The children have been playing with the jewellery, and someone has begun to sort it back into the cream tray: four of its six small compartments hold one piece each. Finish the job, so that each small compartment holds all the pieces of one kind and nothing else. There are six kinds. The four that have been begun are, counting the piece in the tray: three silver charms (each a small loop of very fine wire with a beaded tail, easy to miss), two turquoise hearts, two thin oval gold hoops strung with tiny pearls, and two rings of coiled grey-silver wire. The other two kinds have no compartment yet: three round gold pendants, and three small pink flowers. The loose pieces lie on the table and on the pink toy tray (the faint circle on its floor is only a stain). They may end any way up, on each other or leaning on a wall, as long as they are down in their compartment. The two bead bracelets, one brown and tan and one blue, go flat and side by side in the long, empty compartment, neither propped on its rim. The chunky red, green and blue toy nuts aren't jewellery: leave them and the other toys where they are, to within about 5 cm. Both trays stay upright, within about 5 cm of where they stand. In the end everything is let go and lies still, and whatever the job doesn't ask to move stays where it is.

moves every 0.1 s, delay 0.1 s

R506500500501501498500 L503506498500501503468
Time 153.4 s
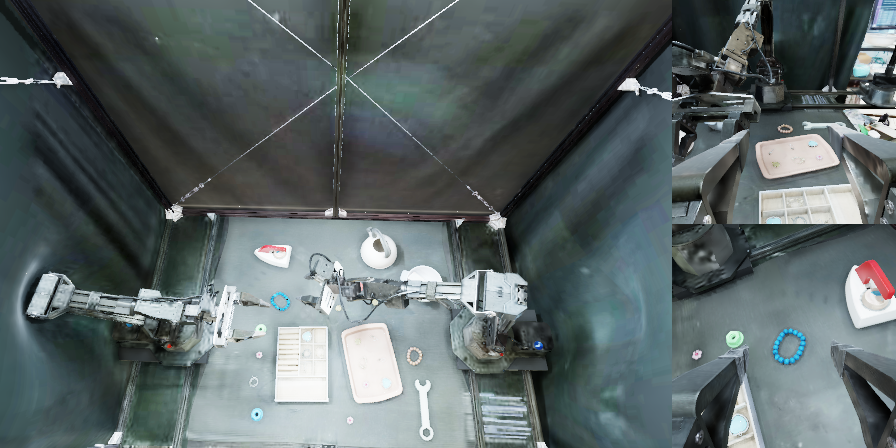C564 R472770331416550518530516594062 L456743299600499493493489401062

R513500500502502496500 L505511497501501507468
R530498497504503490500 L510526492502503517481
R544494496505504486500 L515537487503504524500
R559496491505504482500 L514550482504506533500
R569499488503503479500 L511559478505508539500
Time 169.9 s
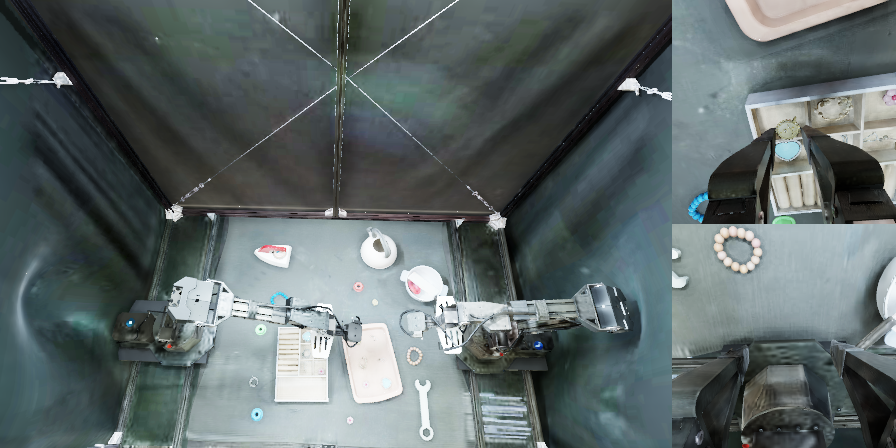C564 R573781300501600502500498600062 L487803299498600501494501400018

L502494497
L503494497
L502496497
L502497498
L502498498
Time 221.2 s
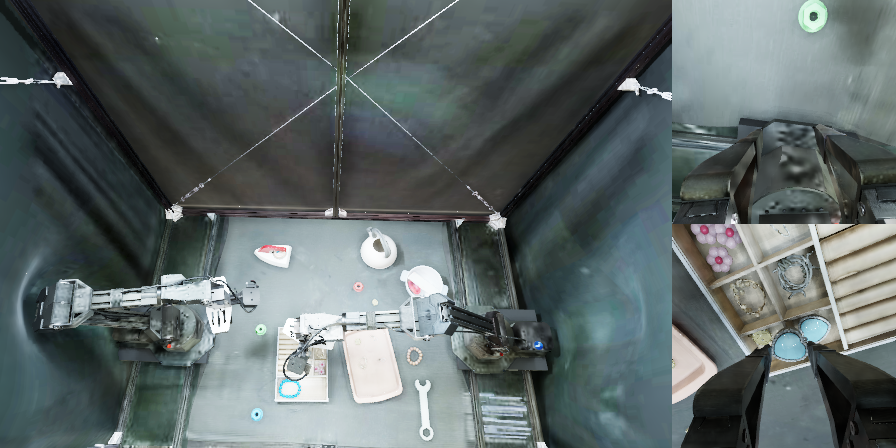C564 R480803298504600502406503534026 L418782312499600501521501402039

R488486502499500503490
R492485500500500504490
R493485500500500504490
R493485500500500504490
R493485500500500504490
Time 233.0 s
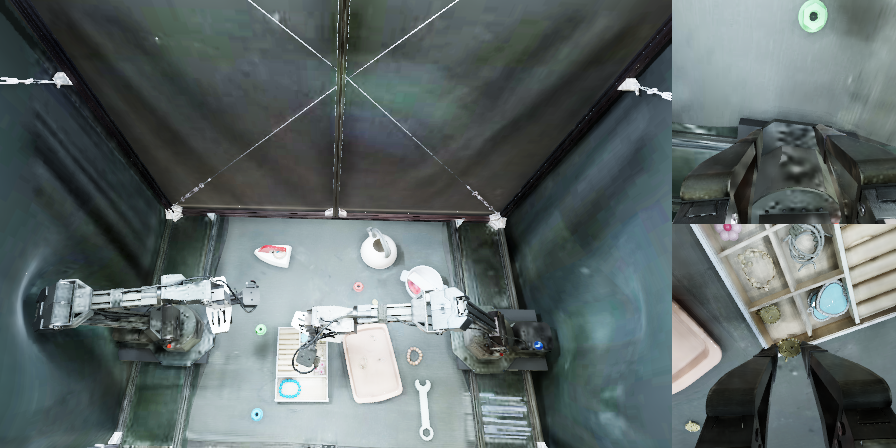C564 R486802302498600501406498534016 L418782312499600501521501402039

R505510500
R504507500
R502504500
R501502500
hold
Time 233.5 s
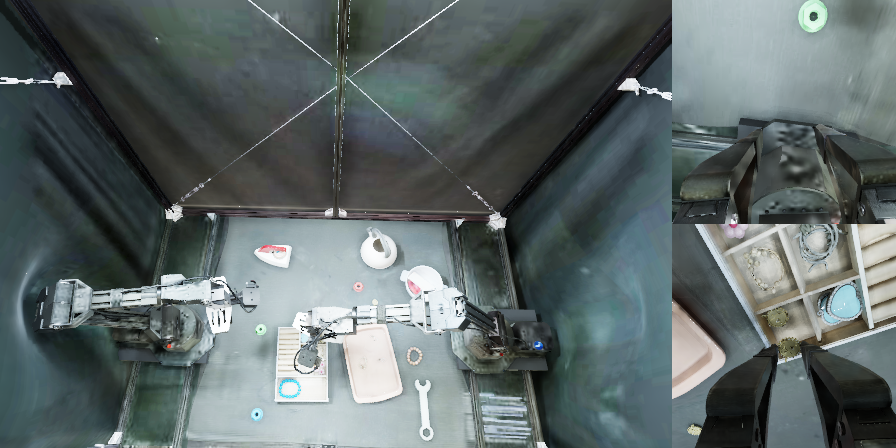C564 R487804302500600501406500534016 L418782312499600501521501402039

hold
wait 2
R500499500500501500516
R500499500500500500516
R500494499500500500513
R500490500
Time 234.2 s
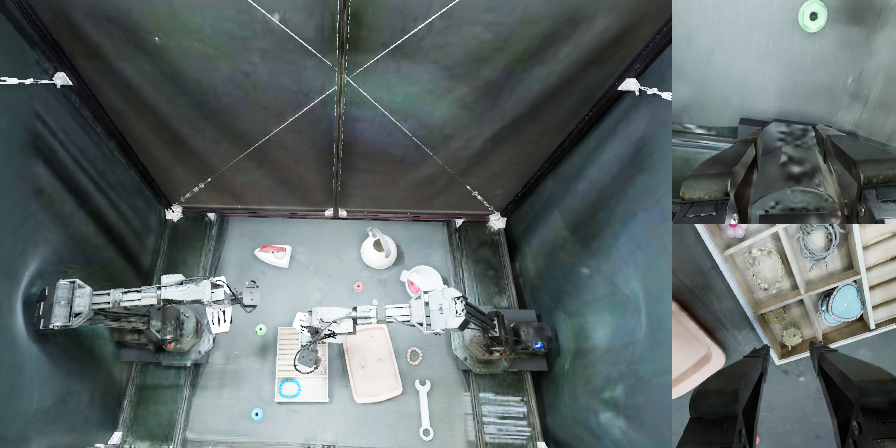C564 R487805302501600501406500534030 L418782312499600501521501402039

R507486505500506500500
R513484509500511501500
R530485520500522502500
R543488529500531502500
R554491535500537502500
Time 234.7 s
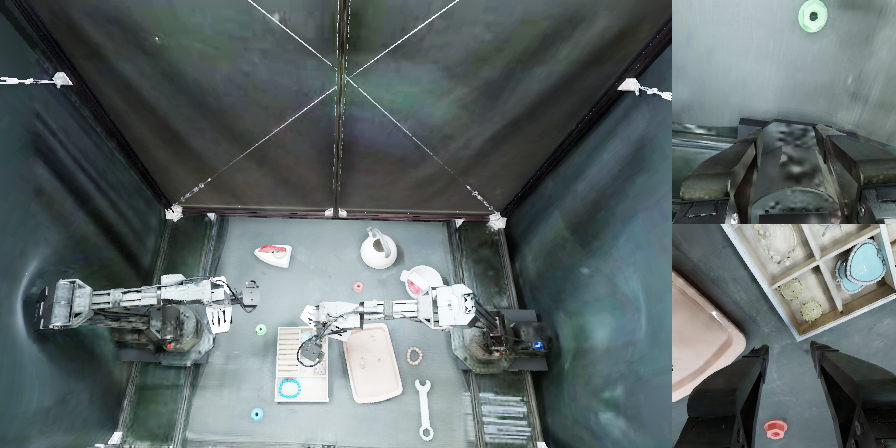C564 R495802306503600501414502551030 L418782312499600501521501402039

R558493536500540502500
R559495535501540502500
R560497535500540501500
R553500531500535501500
R547503528500531501500
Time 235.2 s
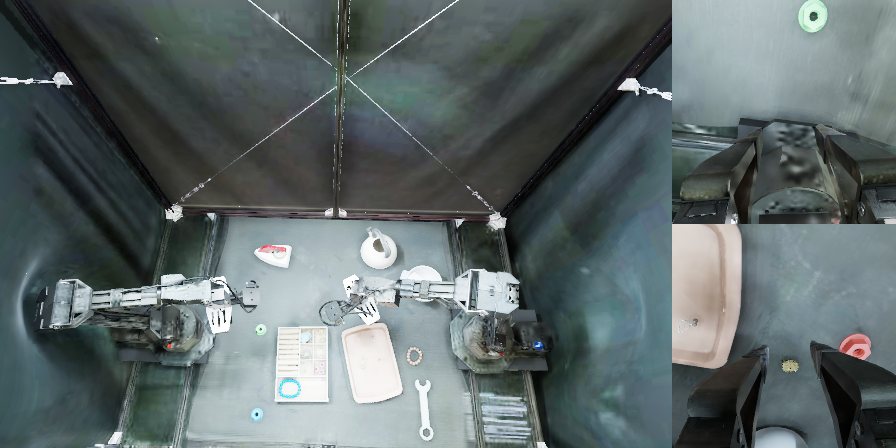C564 R520801323502600501459500591030 L418782312499600501521501402039

R530505516500520500500
R516506508500511500500
R506505501500504500500
R502502499
hold
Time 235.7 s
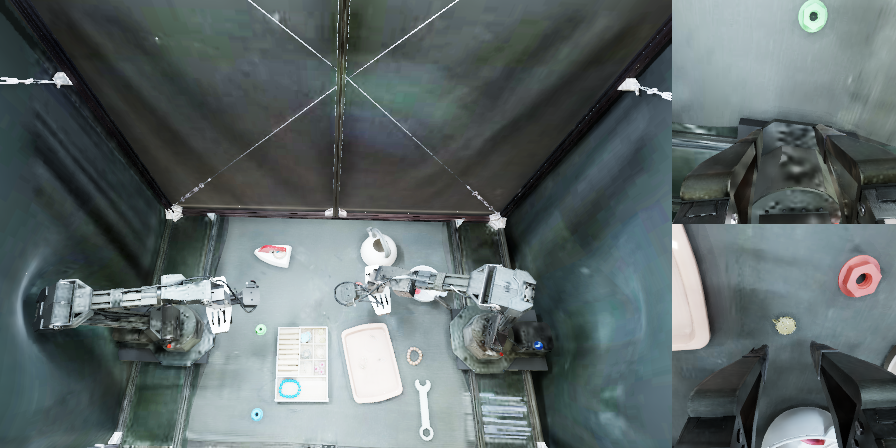C564 R531803330502600501482500598030 L418782312499600501521501402039

hold
hold
hold
hold
R501510499
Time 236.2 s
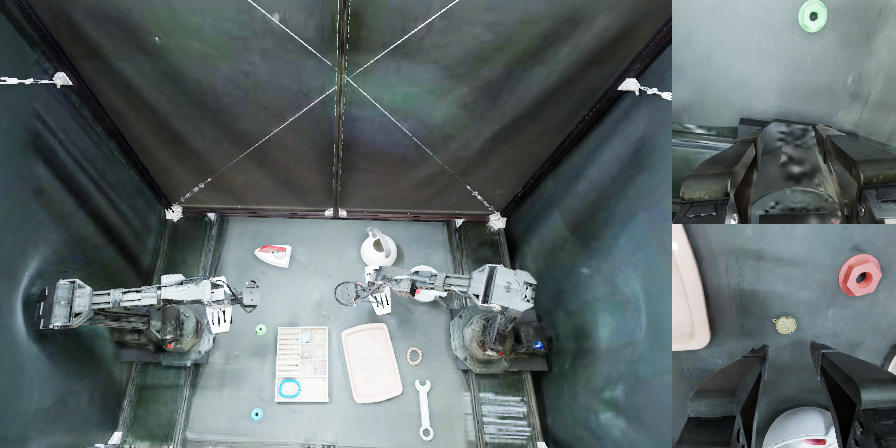C564 R531803330502600501482500598030 L418782312499600501521501402039

R501519499
R502523499
R502524499
R502518499
R502514499
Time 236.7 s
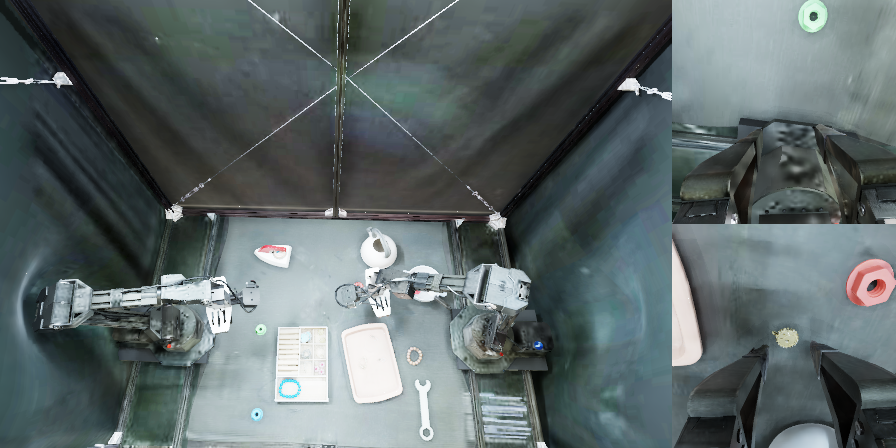C564 R531809330500600501482499598030 L418782312499600501521501402039

R502510499
R502507499
R502505499
R502505499
R502505499
R502505499
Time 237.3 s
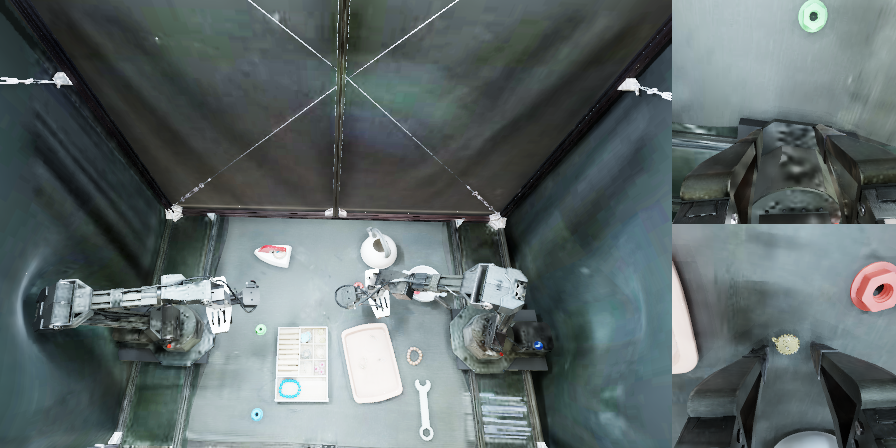C564 R531811330500600501482499598030 L418782312499600501521501402039

R501503499
R501502499
R501502500
R501501500500499500469
R501500500500500500469
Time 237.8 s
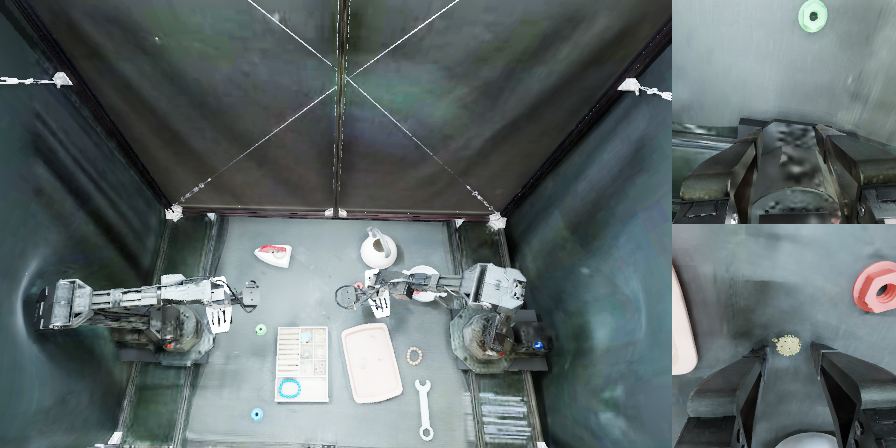C564 R531811330501600501482499598024 L418782312499600501521501402039

R501501499500500499482
R501500499500500499484
R501493499500500499484
R501486500500500499484
R495471499
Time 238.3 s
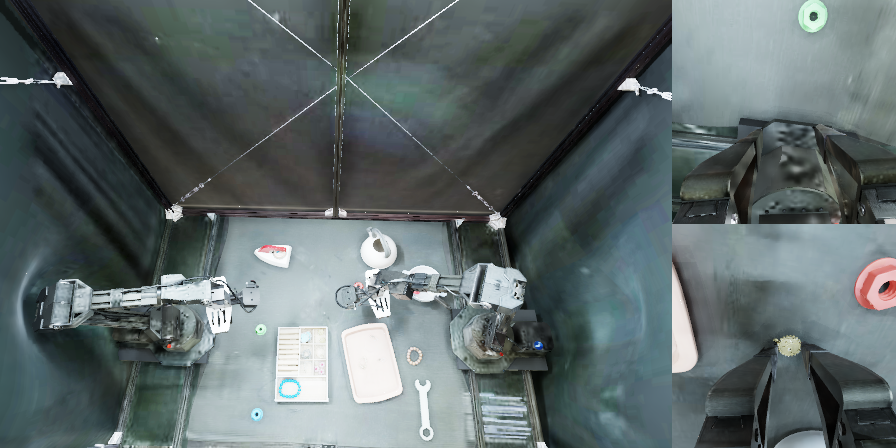C564 R532811329503600500482500598017 L418782312499600501521501402039

R488458497
R470464487501502503490
R456475478501503503490
R441486468501504503490
R435493463501504502490
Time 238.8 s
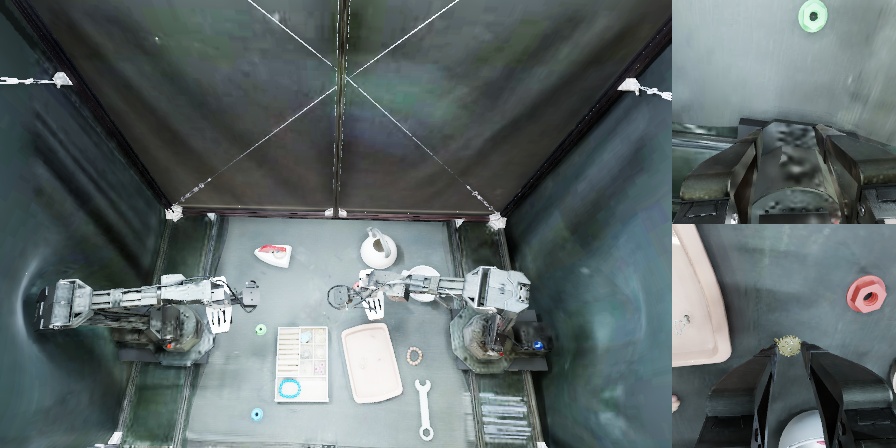C564 R524801324503600501487500599017 L418782312499600501521501402039

R432495461501505502490
R431495461501505502490
R433494463501505502490
R436494465500505502490
R451492474500503503490
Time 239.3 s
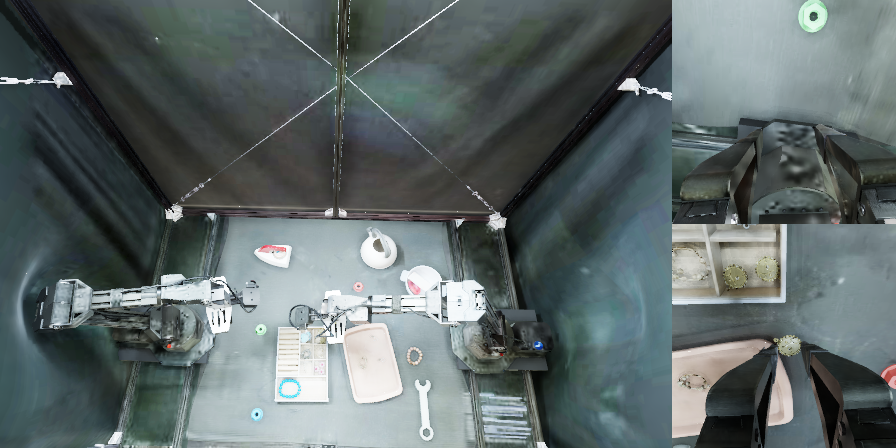C564 R496802308504600501496499600017 L418782312499600501521501402039

R464491482500502503490
R478490491501501503490
R487490496500501503490
R491489498500500503490
R492489499500500503490
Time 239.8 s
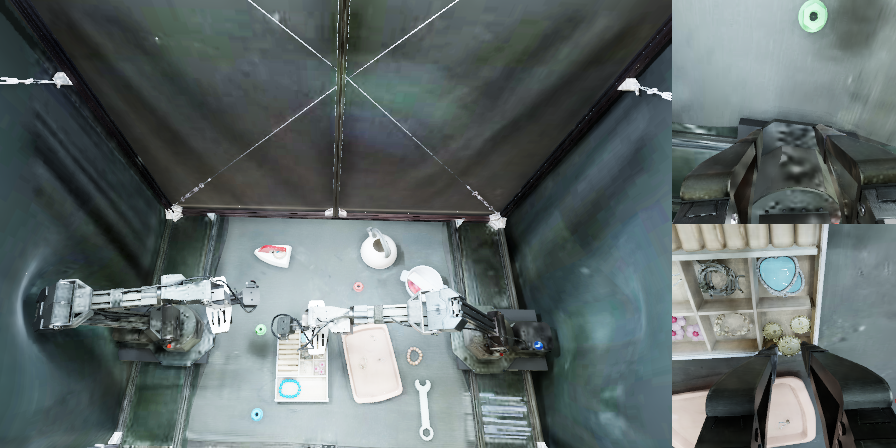C564 R487803303504600501499499600017 L418782312499600501521501402039

R493489499501500503490
R493489499501500504490
R495491499500500503490
R496492499
R497493500
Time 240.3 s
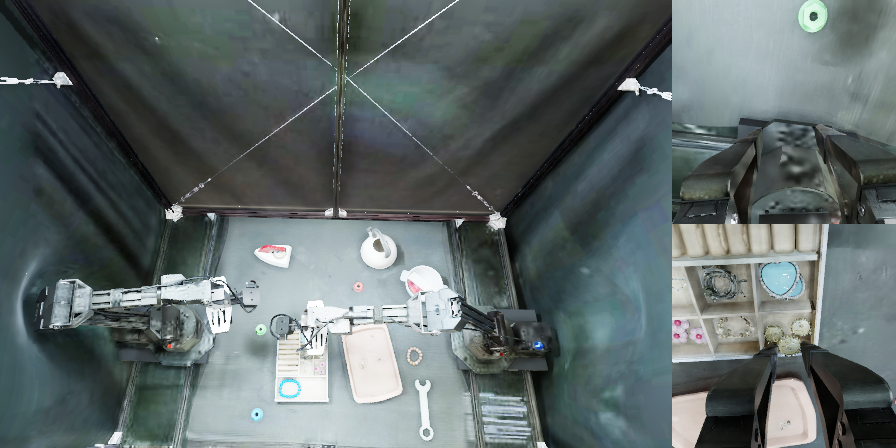C564 R485802302503600501499499600017 L418782312499600501521501402039

R498493500
R499495500
R500497500
hold
hold
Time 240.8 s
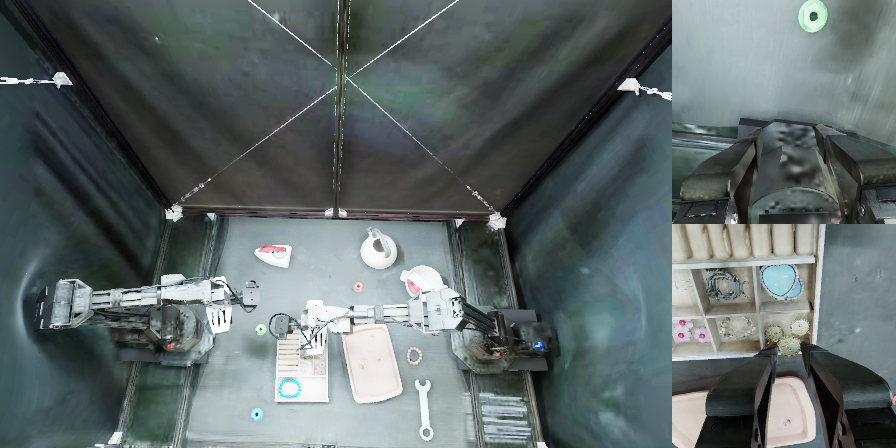C564 R485800302502600501499499600017 L418782312499600501521501402039

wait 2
R500507500
R500514500
R500516500
R503519500
R504517500
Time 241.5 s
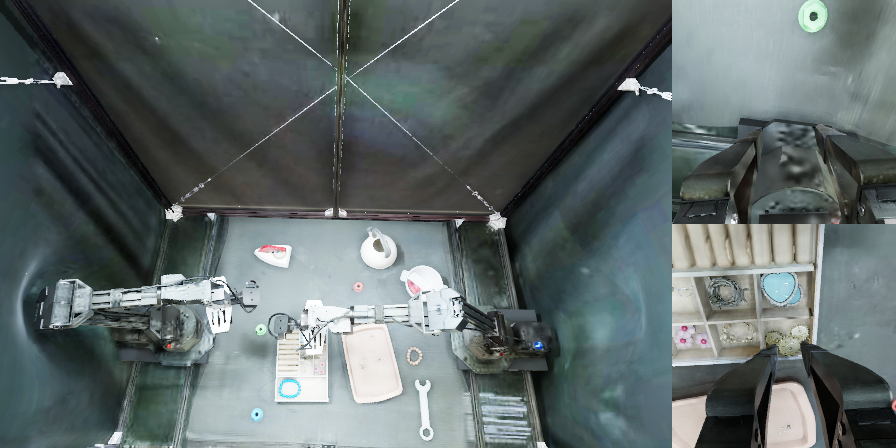C564 R483800302499600501499499600017 L418782312499600501521501402039

R505516500500500497490
R506514500500500497490
R506514500500500497490
R505513500500500497490
R505512500500500497490
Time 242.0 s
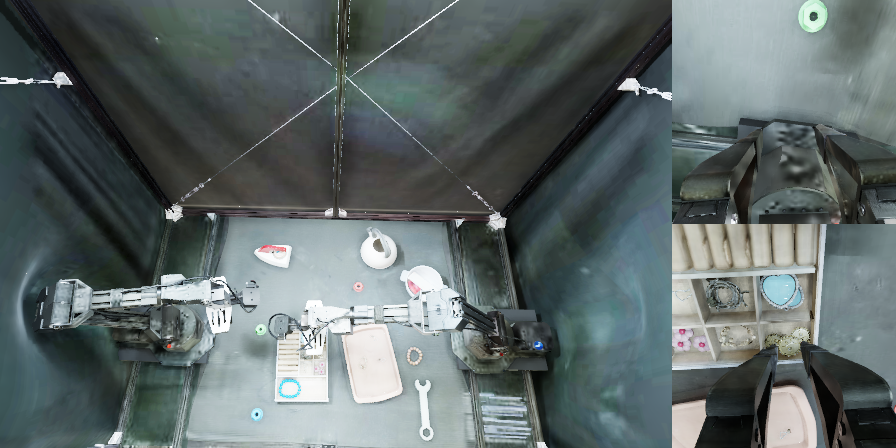C564 R483802302499600501499499600016 L418782312499600501521501402039

R504510500
R503506500
R502503500
hold
hold
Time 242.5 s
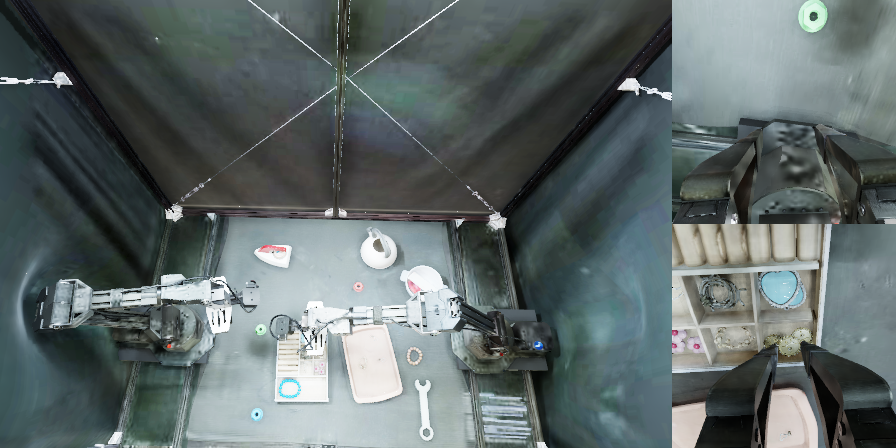C564 R485804302501600501499499600016 L418782312499600501521501402039

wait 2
R500500500500500500514
R500499499500500500510
R500494500500500500508
R500490499
R509488499500501500500
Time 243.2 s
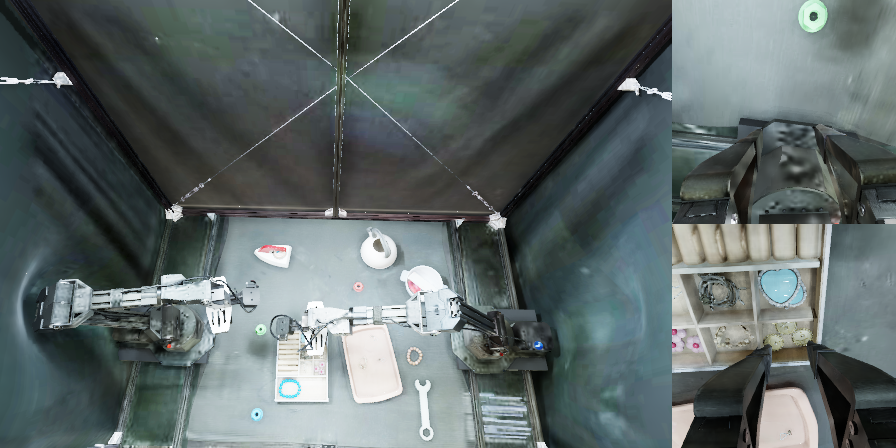C564 R485805302502600501499499600026 L418782312499600501521501402039

R516484498500502501500
R535485495500505502500
R550487493500508503500
R562490492500510502500
R567492492500510502500
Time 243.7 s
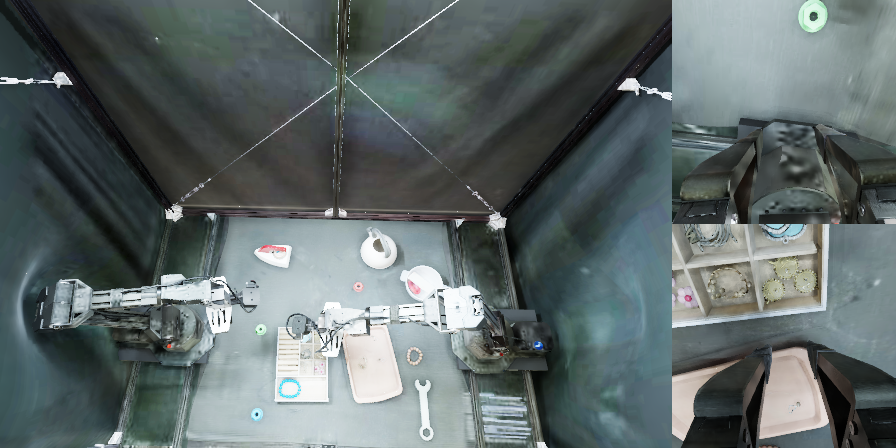C564 R500802301503600501508499600026 L418782312499600501521501402039

R570495492500510502500
R571497492500510501500
R571498492500510501500
R571499492500510500500
R571499492500510500500
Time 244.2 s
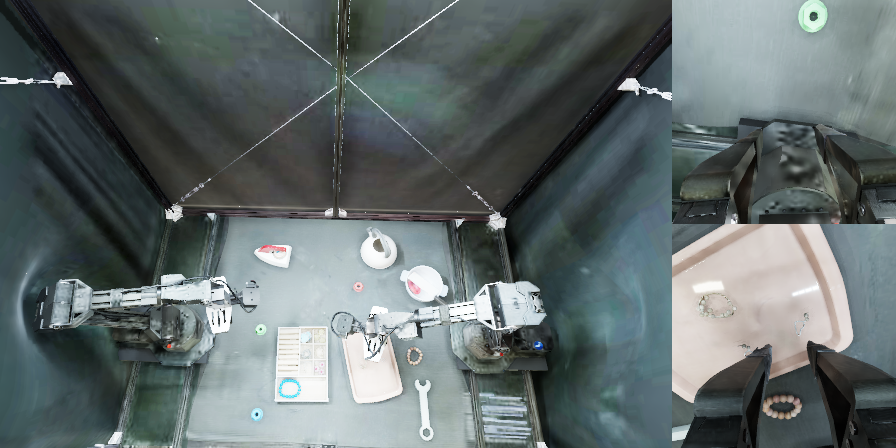C564 R531800297502600501524499597026 L418782312499600501521501402039

R572501492500511500500
R564504493500509500500
R556508495500507499500
R537510497500505499500
R522511498
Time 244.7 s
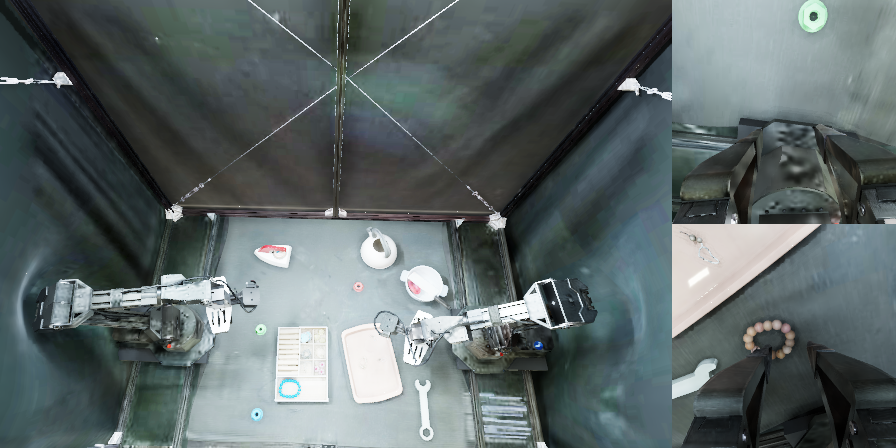C564 R558800294500600501538499592026 L418782312499600501521501402039

R510509499
R505506500
R502504500
R503504500
R502503500
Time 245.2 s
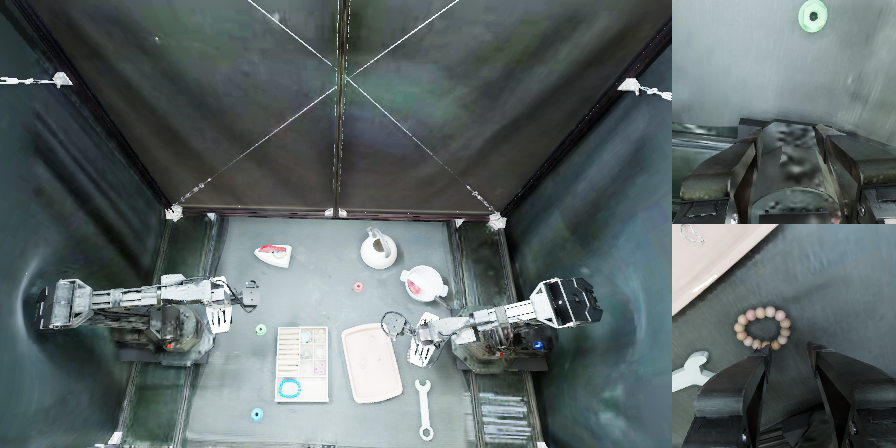C564 R561802294500600501540499592026 L418782312499600501521501402039

R503503500
R503503500
R502502500
R501502500
hold
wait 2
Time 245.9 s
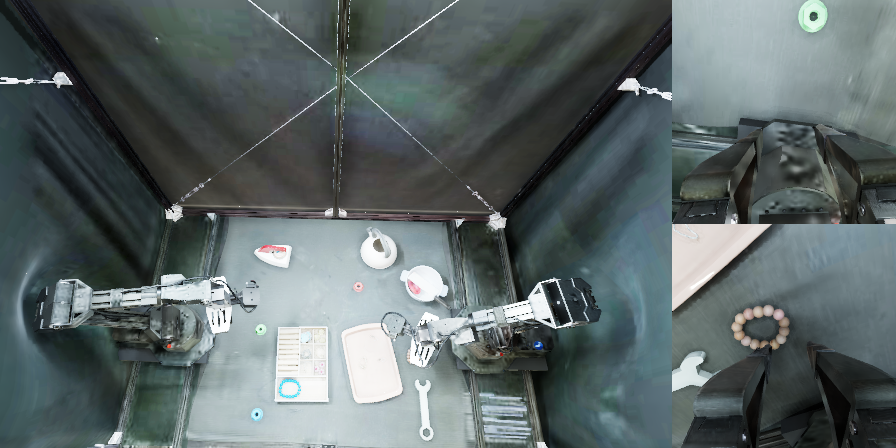C564 R562802294501600501540499592026 L418782312499600501521501402039

hold
R500509499
R499518499
R499521498
R500520499
R500514499
R500509500
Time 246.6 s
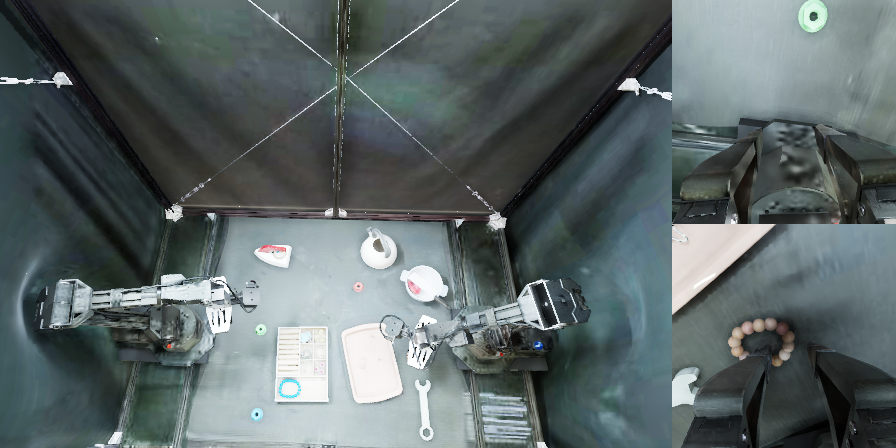C564 R561809293501600501540499592026 L418782312499600501521501402039

R500505500
R501502500
hold
hold
R501501500
R501502500
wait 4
R499501500500500500474
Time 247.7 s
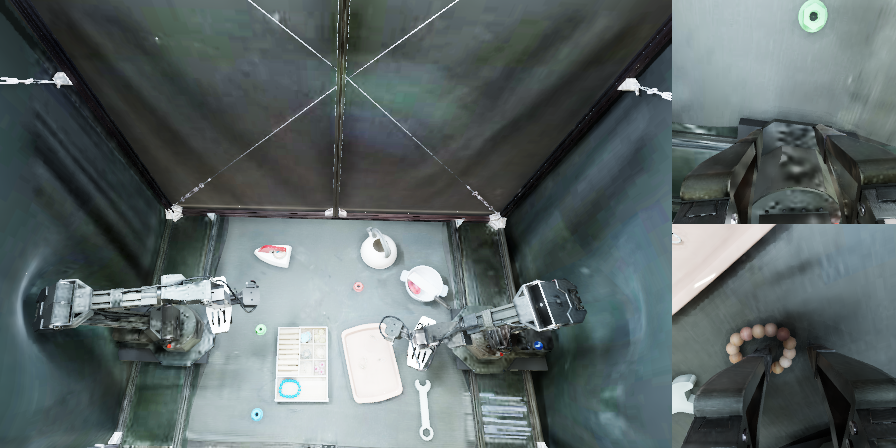C564 R561811293501600501540499592026 L418782312499600501521501402039

R499501500500500500474
R499501500500500500486
R500501500500500500492
R500501500500500500492
R500501500500500500492
R500494500
R499486500
